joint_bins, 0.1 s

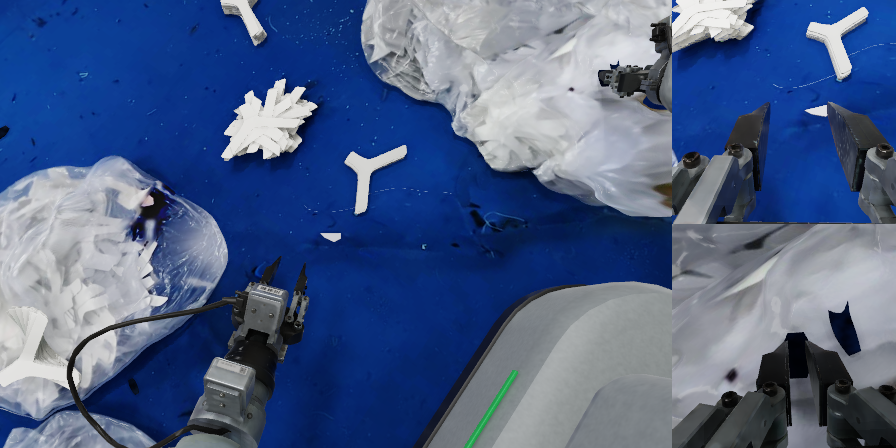R joints -135 34 40 111 93 18 37, 129 -560 142, 37 -46 -81, -78 -62 -1, 12. L joints 35 -43 52 -95 -34 4 7, 348 -23 144, 30 -75 -59, -93 -37 0, 35. Camera 250 -1 758, 13 -17 -98, -81 -59 0

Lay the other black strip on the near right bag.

128 128 128 128 128 128 128 15 128 128 128 128 128 128 128 89
